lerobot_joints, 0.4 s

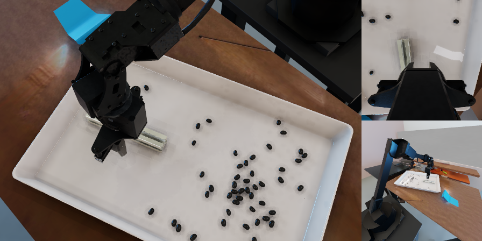R joints -2 33 -16 1 72 -114, 423 -12 51, 2 1 -100, 93 37 2, 25. Camera 516 209 533, -31 -35 -89, -74 67 0
{"j1.pos": -2.0, "j2.pos": 33.3, "j3.pos": -16.0, "j4.pos": 0.8, "j5.pos": 72.1, "j6.pos": -114.0, "grip.pos": 44}

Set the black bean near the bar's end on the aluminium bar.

{"j1.pos": 8.5, "j2.pos": 43.0, "j3.pos": -30.0, "j4.pos": 0.6, "j5.pos": 77.1, "j6.pos": -105.2, "grip.pos": 44}
